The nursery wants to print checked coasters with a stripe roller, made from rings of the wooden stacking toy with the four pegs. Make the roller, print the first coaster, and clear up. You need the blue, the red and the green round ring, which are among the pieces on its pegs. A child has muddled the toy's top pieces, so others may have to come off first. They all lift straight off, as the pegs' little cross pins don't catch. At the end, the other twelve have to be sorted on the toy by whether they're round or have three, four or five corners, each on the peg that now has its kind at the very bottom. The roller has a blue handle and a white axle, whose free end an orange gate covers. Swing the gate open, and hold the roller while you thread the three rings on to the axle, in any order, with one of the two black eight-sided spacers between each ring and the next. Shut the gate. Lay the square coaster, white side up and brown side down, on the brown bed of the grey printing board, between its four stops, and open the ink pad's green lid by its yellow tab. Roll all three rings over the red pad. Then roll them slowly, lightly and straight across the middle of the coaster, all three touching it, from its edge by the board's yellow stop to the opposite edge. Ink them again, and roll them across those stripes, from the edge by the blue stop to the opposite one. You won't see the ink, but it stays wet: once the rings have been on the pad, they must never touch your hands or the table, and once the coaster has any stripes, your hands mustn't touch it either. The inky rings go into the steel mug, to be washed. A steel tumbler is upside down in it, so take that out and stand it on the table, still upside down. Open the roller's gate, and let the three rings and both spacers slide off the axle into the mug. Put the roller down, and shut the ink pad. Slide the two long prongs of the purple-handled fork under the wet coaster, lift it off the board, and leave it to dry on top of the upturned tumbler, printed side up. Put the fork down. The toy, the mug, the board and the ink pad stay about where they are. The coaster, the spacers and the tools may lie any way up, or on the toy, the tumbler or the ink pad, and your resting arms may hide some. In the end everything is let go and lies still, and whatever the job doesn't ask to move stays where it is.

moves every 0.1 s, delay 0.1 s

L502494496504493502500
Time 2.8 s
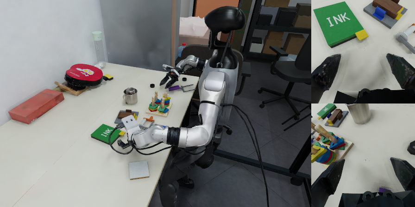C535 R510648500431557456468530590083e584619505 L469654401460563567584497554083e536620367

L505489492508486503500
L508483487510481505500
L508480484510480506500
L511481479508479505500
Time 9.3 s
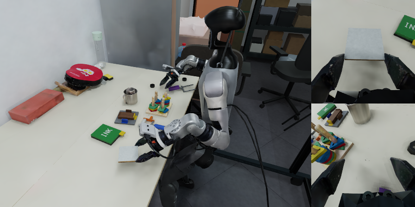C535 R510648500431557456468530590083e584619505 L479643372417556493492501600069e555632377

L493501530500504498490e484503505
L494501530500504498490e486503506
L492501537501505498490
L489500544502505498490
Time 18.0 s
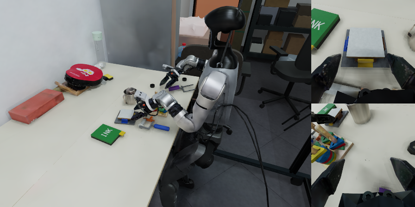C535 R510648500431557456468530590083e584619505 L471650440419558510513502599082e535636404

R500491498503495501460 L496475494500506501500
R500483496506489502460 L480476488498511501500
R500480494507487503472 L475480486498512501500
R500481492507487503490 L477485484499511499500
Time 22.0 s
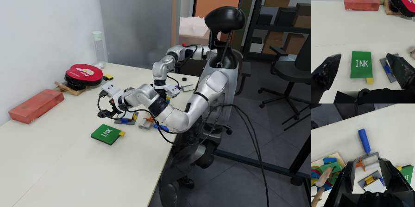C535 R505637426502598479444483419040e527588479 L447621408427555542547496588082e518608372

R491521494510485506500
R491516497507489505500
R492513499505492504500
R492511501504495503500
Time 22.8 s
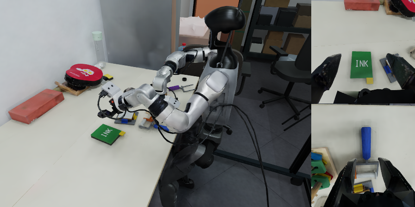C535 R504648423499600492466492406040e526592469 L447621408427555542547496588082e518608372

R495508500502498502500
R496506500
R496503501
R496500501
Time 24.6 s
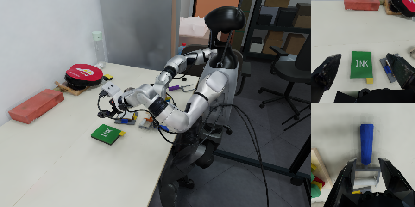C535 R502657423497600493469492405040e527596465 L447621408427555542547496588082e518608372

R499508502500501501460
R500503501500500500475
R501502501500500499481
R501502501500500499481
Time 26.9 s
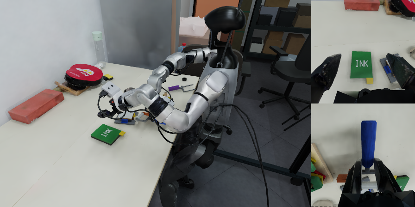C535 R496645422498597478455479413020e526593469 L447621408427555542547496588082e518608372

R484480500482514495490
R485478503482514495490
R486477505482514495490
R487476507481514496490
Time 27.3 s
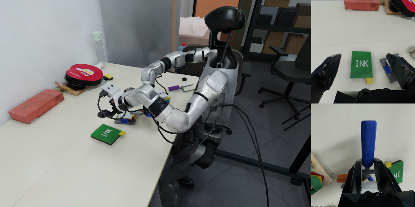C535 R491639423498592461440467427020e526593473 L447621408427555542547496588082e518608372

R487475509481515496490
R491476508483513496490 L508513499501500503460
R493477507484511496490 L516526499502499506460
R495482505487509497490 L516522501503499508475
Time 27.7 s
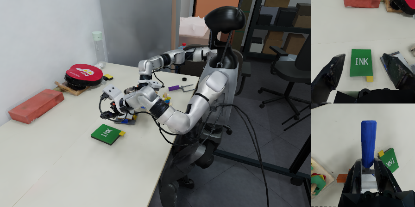C535 R486631428493582444426458447020e528593481 L450626407428556542547495588058e520610371

R495482506487508497490 L513514502503499512494
R496481509487509497490 L514518500503499512500
R496482509488509497490 L515519500503499510500
R497482509487509498490 L514516500503499511500
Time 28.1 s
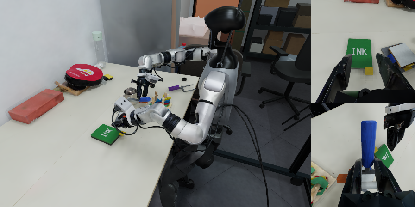C535 R484626432489574433419455463020e530594487 L456637407423549542546496589043e532620369

R497482509486509498490 L516521500502500511500
R498483509487508498490 L516522501502500509500
R499483509487508498490 L517523502502500509500
R499482511487509497490 L519527501502500509500
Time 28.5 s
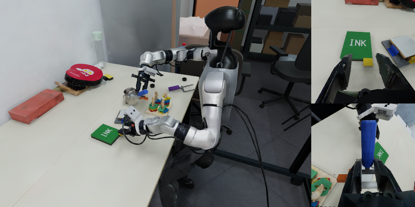C535 R482620438482563424414453482020e534595494 L462646406417538542545498589043e544626370

R499484510488509498490 L519528500501500508500
R501483511486510498490 L512515501500501506500
R503483514484512497490 L506505502
R504482517482513497490 L504502501
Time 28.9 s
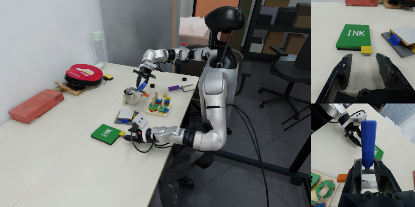C535 R482617443474553419411455499020e538597499 L466652406415531542544500590043e550628371

R505482515481513497490 L505504501
R504486508487508499490 L505503501
R506488506489507499490 L505503501
R506491508489507499490 L503502502
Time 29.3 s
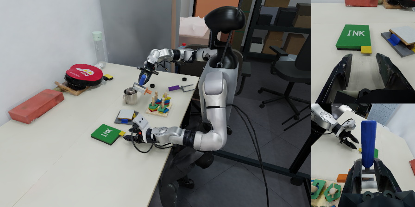C535 R483613449464540416410461520020e545600505 L467652406415531542544501590043e551628371

R507493510488508498490 L502500502
R504493504492505500490
R504493502494504501490
R505495503494504500490
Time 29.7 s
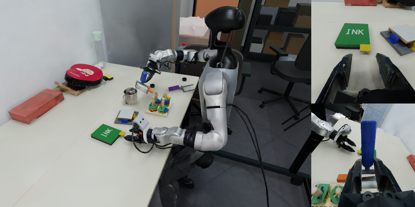C535 R485612452457531415412466532020e550603507 L467653406415532542545501589043e551628371

R506497505493505499490e512510503
R505497504493505500490e511511502
R505496504493505500490
R504495503495503501490
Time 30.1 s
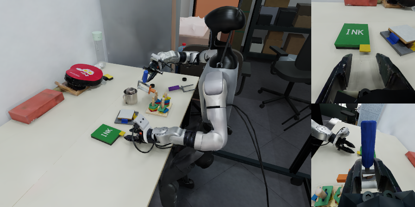C535 R487612454453527416413471540020e553605508 L467653406415531542545500589043e551628371

R503495501497502501490
R501496499
R501497499
R501498500
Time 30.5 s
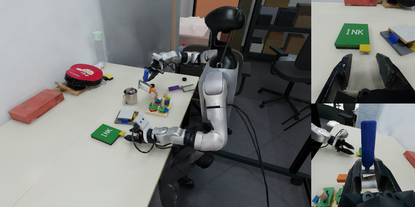C535 R487612455451524416414472543020e555606509 L467653406415531542545500589043e551628371

R501498499
hold
hold
hold
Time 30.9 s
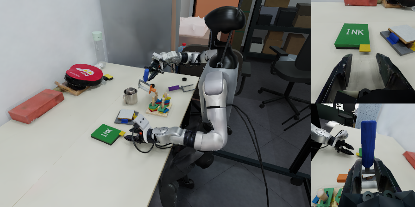C535 R488611455450523416414471543020e555606509 L467653406415531542545500589043e551629372

hold
L494502503
L488504506
L484506507
L485508506
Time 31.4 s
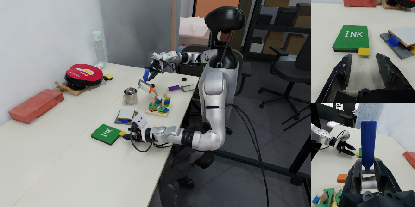C535 R488611455450523416414471543020e555606509 L465653408415530543545500589043e549629373

L487508505
L489508505
L493505503499500499476
L497502501499500500476
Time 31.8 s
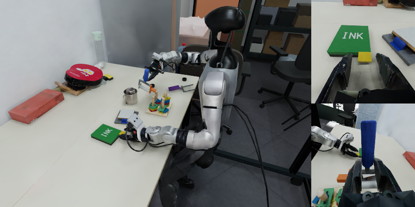C535 R488611455450523416414471543020e555606509 L461655410415531542545500589037e545631375

L498501500500500500488
hold
hold
hold
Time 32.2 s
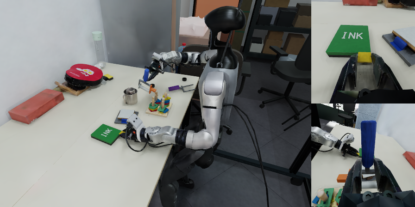C535 R488611455450523416414471543020e555606509 L460655410415531543545500589024e544631376

L499496499506500496506
L499491498513500493500
L498487497518500490500
L498486496520500489500
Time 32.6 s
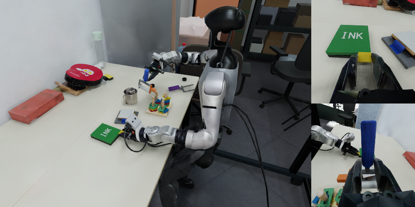C535 R488611455450523416414471543020e555606509 L460653410417531546545488589024e543630375

L498487495520500489500
L498487494520500489500
L497488493520500490500
L497488493520500489500
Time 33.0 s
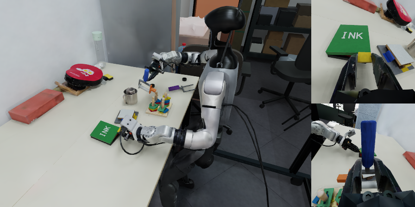C535 R488611455450523416414471543020e555606509 L459649408421530553542463583024e542629374

L497489492521499489500
L497489491521499489500
L496490490521500489500
L496491490520500489500
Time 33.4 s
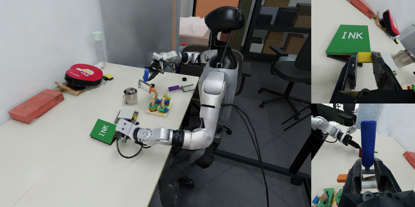C535 R488611455450523416414471543020e555606509 L457645406424525560536440571024e539628373

L496492489520500489500
L496492489520499489500
L498496492514499492500
L500498495507499495500
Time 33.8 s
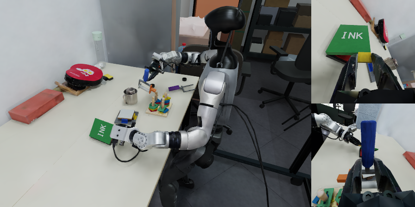C535 R488611455450523416414471543020e555606509 L456643403426520564528422556024e536626373

L501500497502500498514
L501500498501500498513
L499498498501500500507
L499497498
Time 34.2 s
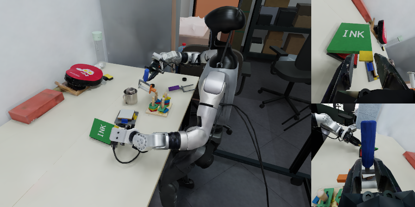C535 R488611455450523416414471543020e555606509 L456643402427521565526421556036e535626373

L499497499
L499497500
L499498501502495504500
L500498501503490508500
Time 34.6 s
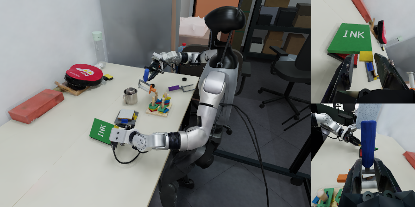C535 R488611455450523416414471543020e555606509 L456643402426521565526420555036e536626373

L499497501503487511500
L498496499501486512500
L498497499501486512500
L500498499501486512500
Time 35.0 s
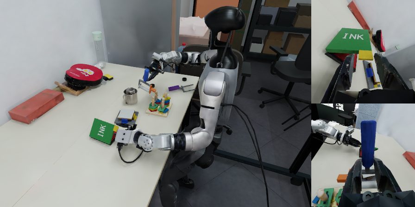C535 R488611455450523416414471543020e555606509 L456643403416509554526420554036e541631378

L500498499499491508500
L500498501498497504500
L501499503498500501483
L501501503498501500483
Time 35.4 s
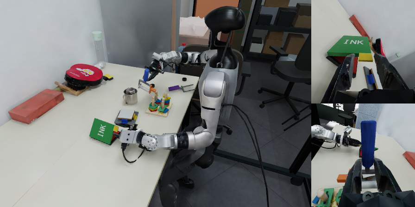C535 R488611455450523416414471543020e555606509 L456643402410501545527421556032e544634382

L501501503498501500491
L502503503
L502502503
L501502502
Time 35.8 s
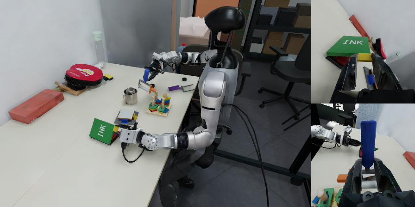C535 R488611455450523416414471543020e555606509 L456642402411501545527422557024e544634382

L501502502500501500506
L501502501
hold
hold
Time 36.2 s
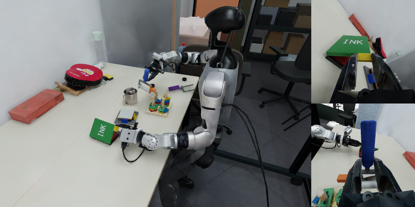C535 R488611455450523416414471543020e555606509 L456643403411501545528423557024e545634382

hold
L498498496507500496500
L496496493513500493500
L495495490518499490500
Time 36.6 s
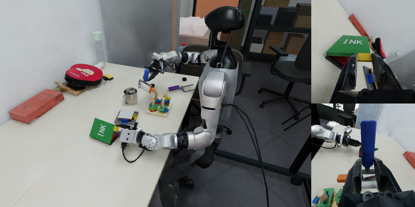C535 R488611455450523416414471543020e555606509 L456642402411501546527420554024e544634381

L494495489519499489500
L494496488520500489500
L494497488520500490500
L495498487520500490500
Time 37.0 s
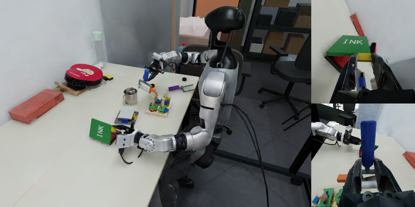C535 R488611455450523416414471543020e555606509 L454641398411501546515407532024e541633380

L495499487519500489500
L494500487519500489500
L494500487519499489500
L494502487519499489500
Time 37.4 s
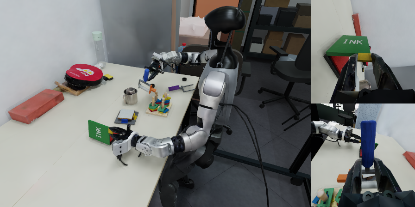C535 R488611455450523416414471543020e555606509 L452640395411501546505401513024e537631380

L494502486519500489500
L495503487519500489500e482494505
L495504487519500489500e481493505
L498504491513500493500
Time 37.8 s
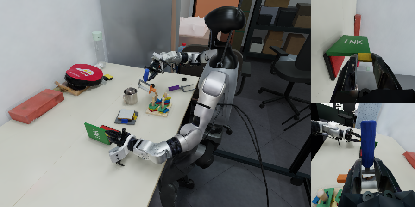C535 R488611455450523416414471543020e555606509 L449641391411502546493401490024e532629379

L500503495506500497500
L500501498501500499519
L500501499499500499519
L499498499500500500511
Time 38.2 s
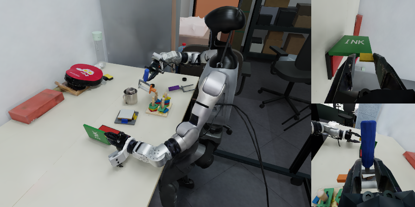C535 R488611455450523416414471543020e555606509 L449643390411502546488402482036e530628380

L499496499
L499496499
L499495499
L499496499
L506497496
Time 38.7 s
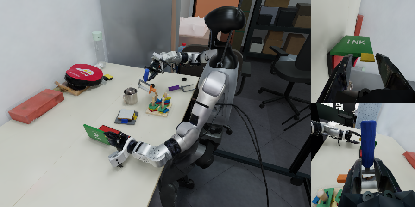C535 R488611455450523416414471543020e555606509 L449643389411503546488402482042e530628380

L513499493
L515498492
L513488494
L512479494e505510513
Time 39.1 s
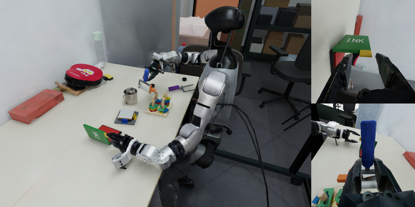C535 R488611455450523416414471543020e555606509 L453642387411503546488402483042e533629380

L508481495e501508513
L505490495
L503499497
hold
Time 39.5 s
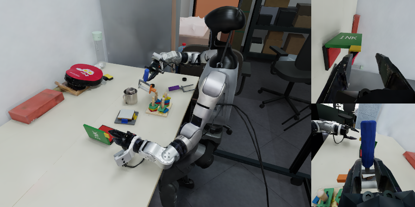C535 R488611455450523416414471543020e555606509 L456636385411502546489402482042e534631382

L501501502
L501502502
hold
hold
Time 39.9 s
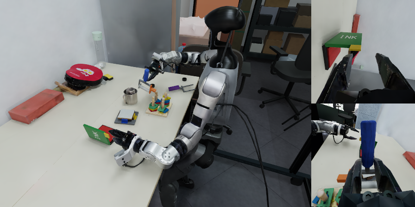C535 R488611455450523416414471543020e556606509 L456637386411502546489402482042e534631382

hold
R511498500496496495490 L506492497494501505500
R522496500492493489490 L511484494488503510500
R530493499489490486490 L515479496483503515500
R531491498488490485490 L515478499483502517500
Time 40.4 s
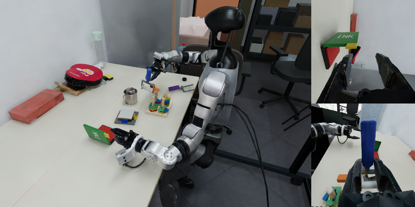C535 R493611455458522412409483539020e558606510 L459632384412498548499400493042e536632381

R532490498488490485490 L516479503484501518500e510505503
R532491499488490485490 L516480504485500518500e511506504
R532491498488490485490 L516483505486499518500
R531491498488490485490 L515483506486499519500
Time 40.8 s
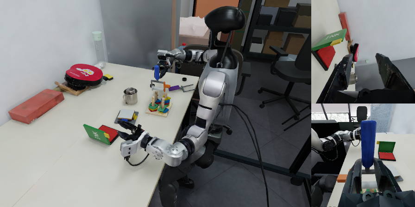C535 R503608455470516406405502531020e562605512 L464625386415488551519402508042e540633381

R532490499488489485490 L514483507487499520500
R532491499488489485490 L514483509487499520500
R521493500491493490490 L514484510488499521500
R510496500495497496490 L513484511488499521500
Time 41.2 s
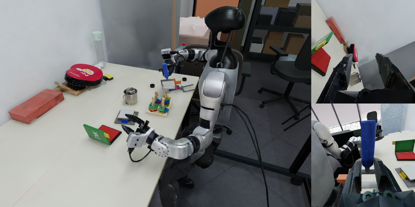C535 R514605455485506401404524517020e566604513 L470618389420472553545413522042e546635383

R502498500 L513486511489499521500
L514486511489499522500
L514487512489499522500
L514487512489499522500
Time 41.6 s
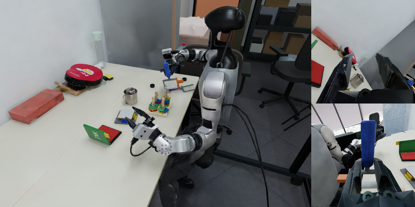C535 R514605454485505401404525516020e567604514 L475612393429458557566431531042e549636385

L514488513490500522500
L514488513490500522500
L514489514490500521500
L514489515490500522500
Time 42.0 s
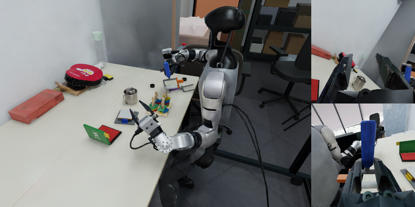C535 R514605454485505401404525515020e567604514 L480607397441448561580452536042e550637387

L513489515491501522500
L513490515491501522500
L513491515491501522500
L512492516491501521500
